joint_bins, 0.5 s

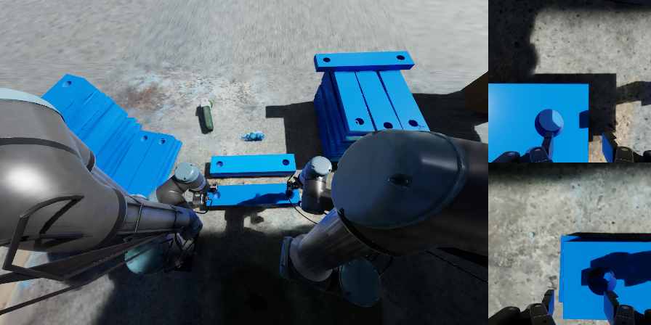R joints 81 -72 151 -169 -90 -17, 324 -225 124, 0 0 -100, -13 99 0, 56. L joints 47 -76 161 -175 -90 -50, 263 243 127, 0 0 -100, -13 99 0, 55. Camera 84 -10 968, 40 9 -91, 10 -99 -5

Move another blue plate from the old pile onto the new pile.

127 149 129 106 128 127 162 126 160 129 94 128 128 162
